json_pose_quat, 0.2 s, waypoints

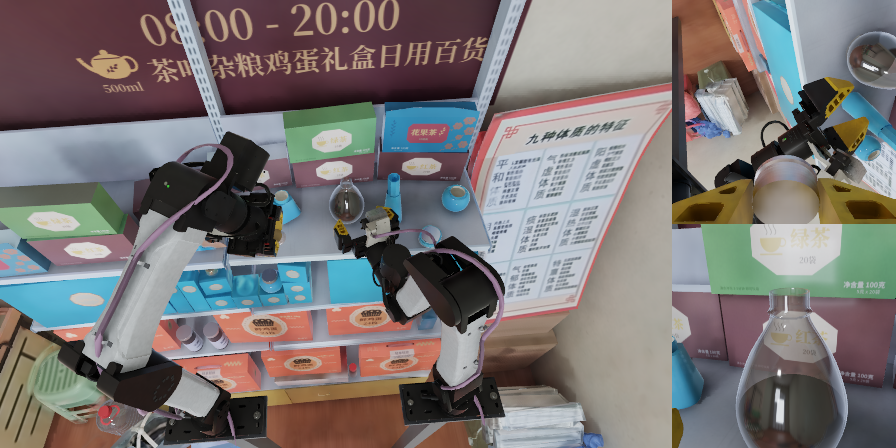R 390 -93 104, 95 31 6, 31 -95 0, 94. L 235 80 285, 29 -30 -91, 91 -20 36, 27. Camera -153 -19 867, 57 -2 -82, -7 -100 -3
{"right": {"position": [0.390, -0.093, 0.104], "rotation": [0.111, -0.677, -0.108, -0.720], "gripper": 0.094}, "left": {"position": [0.235, 0.080, 0.285], "rotation": [0.214, 0.773, 0.597, 0.024], "gripper": 0.027}}

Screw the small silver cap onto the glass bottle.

{"right": {"position": [0.415, -0.086, 0.098], "rotation": [0.112, -0.678, -0.108, -0.719]}, "left": {"gripper": 0.000}}
